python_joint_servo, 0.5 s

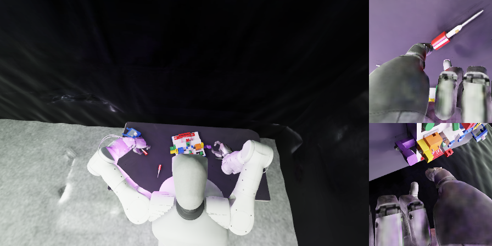R joints 128 -16 -88 114 27 -60 40, 461 -169 150, 37 60 -71, -86 51 -2, 26, tips -39 -77 198, -35 -109 197, -18 -75 99, 1 -78 91, 19 -87 80. L joints 119 -52 -76 77 -100 -29 26, 428 361 55, -1 0 -100, 78 -63 0, 34, tips -45 75 198, -44 118 199, -17 75 101, 3 76 93, 21 82 84. Camera -86 36 1324, 53 2 -85, 8 -100 2
right.servo_j([2.234, -0.276, -1.529, 1.994, 0.474, -1.039, 0.690])
right.gripper.move(0.026)
right.move_thumb(-0.039, -0.077, 0.198)
right.move_index(-0.035, -0.109, 0.197)
right.move_middle(-0.018, -0.075, 0.099)
right.move_ring(0.001, -0.078, 0.091)
right.move_little(0.019, -0.087, 0.080)
left.servo_j([2.076, -0.900, -1.321, 1.342, -1.745, -0.511, 0.458])
left.gripper.move(0.034)
left.move_thumb(-0.045, 0.075, 0.198)
left.move_index(-0.044, 0.118, 0.199)
left.move_middle(-0.017, 0.075, 0.101)
left.move_ring(0.003, 0.076, 0.093)
left.move_little(0.021, 0.082, 0.084)

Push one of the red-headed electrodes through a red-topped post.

right.gripper.move(0.027)
right.move_thumb(-0.039, -0.078, 0.198)
right.move_index(-0.035, -0.108, 0.196)
left.servo_j([1.957, -0.866, -1.288, 1.278, -1.743, -0.568, 0.422])
left.gripper.move(0.033)
left.move_index(-0.043, 0.118, 0.199)
